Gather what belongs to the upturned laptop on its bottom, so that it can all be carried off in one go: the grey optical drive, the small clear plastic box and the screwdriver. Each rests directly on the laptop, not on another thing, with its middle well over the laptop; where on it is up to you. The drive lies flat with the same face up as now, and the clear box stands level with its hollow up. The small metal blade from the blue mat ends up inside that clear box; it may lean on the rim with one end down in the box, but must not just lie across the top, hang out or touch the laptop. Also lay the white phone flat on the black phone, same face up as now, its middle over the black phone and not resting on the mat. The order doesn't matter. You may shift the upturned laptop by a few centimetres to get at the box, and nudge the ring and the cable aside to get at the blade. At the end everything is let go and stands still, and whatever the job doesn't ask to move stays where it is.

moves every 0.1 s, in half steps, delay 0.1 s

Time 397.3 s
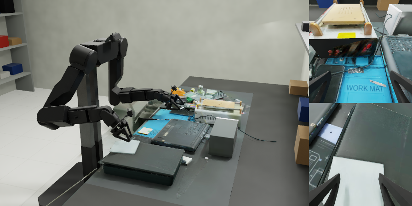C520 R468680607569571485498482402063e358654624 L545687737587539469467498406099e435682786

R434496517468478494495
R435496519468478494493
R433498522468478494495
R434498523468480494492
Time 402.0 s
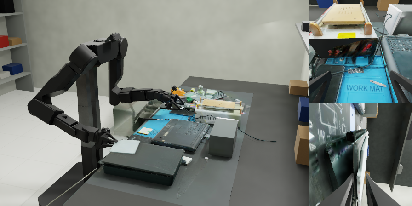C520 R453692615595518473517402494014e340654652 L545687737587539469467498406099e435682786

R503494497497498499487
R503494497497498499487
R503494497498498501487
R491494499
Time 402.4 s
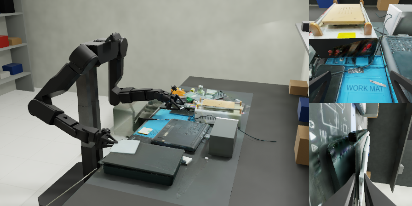C520 R453692615595518473517402494014e340655652 L545687737587539469467498406099e435682786

R482492502
R476494504
R476496504
R470496506
R469498507
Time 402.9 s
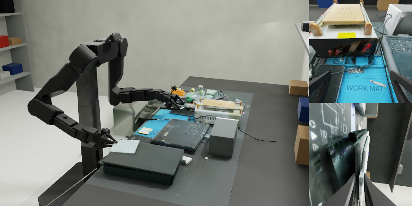C520 R452692615595517473516401494014e339654652 L545687737587539469467498406099e435682786

R467498508
R467496508
R469496507
R474496505499500503514
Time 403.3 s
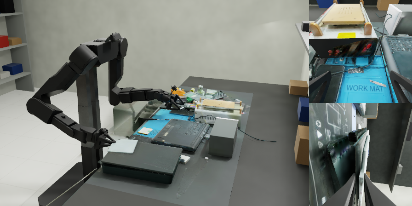C520 R449691616595517473516401495012e337652652 L545687737587539469467498406099e435682786

R480498503501500502513
R487502500501500502515
R489502500
R489504500
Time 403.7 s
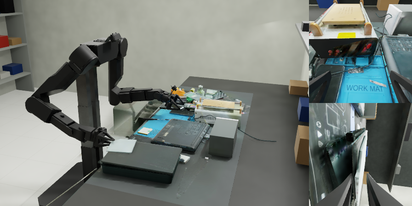C520 R449690616595516474515401496024e336651653 L545687737587539469467498406099e435682786

R487504500
R489504500
R489504498
R489504500
R487504500
R487504500
R487504500
R489504500
R487504500
R491502499
R491502499
R491502499
R491502499
R491502499
R493502498
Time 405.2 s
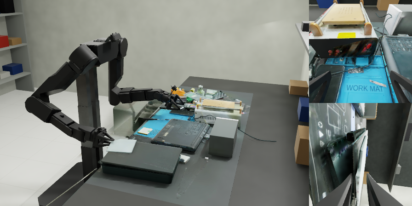C520 R448691617595516474516401496024e336651653 L545687737587539469467498406099e435682786

R495502498
R497498499
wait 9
R501500491501498502500
R502502487501496504500
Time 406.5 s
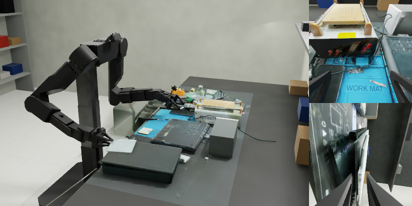C520 R447691616595518474517402494024e335650652 L545687737587539469467498406099e435682786

R507500485499494503500
R511500488
R510502492500498500477
R507502495500498500477
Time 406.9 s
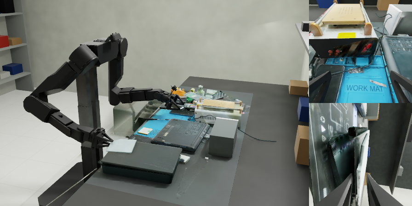C520 R447691615595519476519402495012e335649650 L545687737587539469467498406099e435682786

R508500497500500500489
R508502497500500500494
R508502497500500500494
R508502497500500500494
R508484499
R511466500
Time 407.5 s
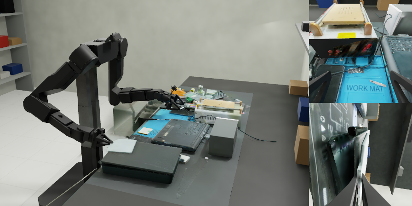C520 R447690614595520476519402495007e335648649 L545687737587539469467498406099e435682786

R517440505
R517424513
R516428516499496496495
R515438514498496494496
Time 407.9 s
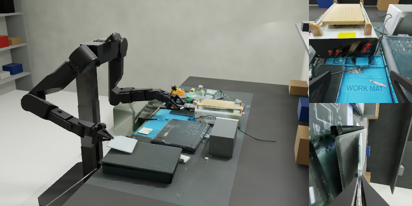C520 R449682615594522475521402493005e334645646 L545687737587539469467498406099e435682786

R512458509496496495496
R509474507496496495496
R506488504
R506490504
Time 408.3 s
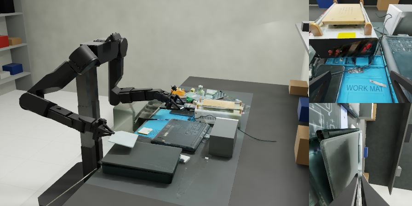C520 R450678615595520476520402495005e333643645 L545687737587539469467498406099e435682786

R505490502
R506490504
R505490502
R506490504
R504490505
R506490504
R506490504
R506490504
R506490504
R506490504
R505492502
R505492502
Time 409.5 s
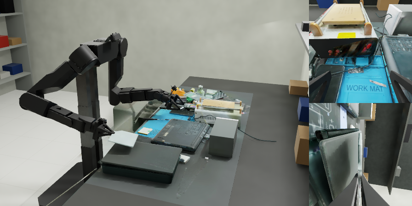C520 R450677615595520476519402495005e333643645 L545687737587539469467498406099e435682786

R503496501
R503496501
R503496501
R503498501
R503498501
R503496501
R503498501
R503498501
hold
R523498517
R544498533
R563492552501498497496
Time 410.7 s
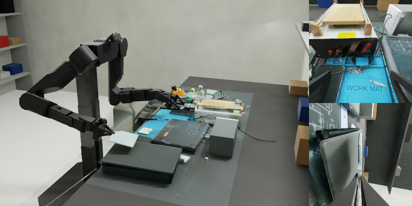C520 R451679618594523476522403495005e335645645 L545687737587539469467498406099e435682786

R574482554
R573482555502498493496
R571488556
R570486554501500496496
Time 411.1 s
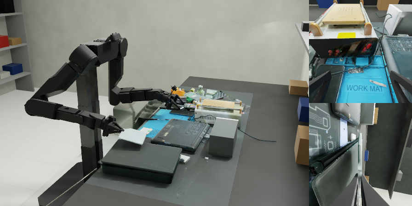C520 R463678627594523476523403496005e342653644 L545687737587539469467498406099e435682786

R571486556
R549482538502498495496
R549486538
R555490540
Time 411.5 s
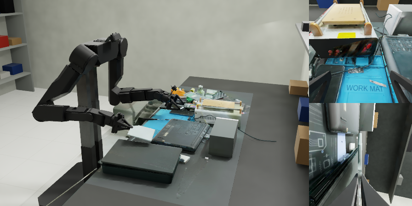C520 R472678634594525475524403495005e351662645 L545687737587539469467498406099e435682786

R573488557502498495496
R551486537502498495496
R551488535
R556498538e560542525
